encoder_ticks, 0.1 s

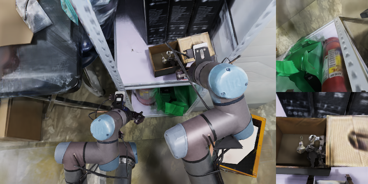R joints -35 -101 -41 -99 85 -170, 471 94 837, 35 34 -87, 71 -71 0, 46. L joints -59 -36 -114 -95 75 29, 271 239 610, 48 -1 -88, 0 100 -1, 87. Camera 138 59 1555, 22 20 -96, 52 -85 -6
1654,904,1578,921,3012,110,46,1379,1640,747,966,2907,2373,87

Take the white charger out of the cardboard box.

1647,898,1547,929,3020,106,32,1379,1640,747,966,2907,2373,87
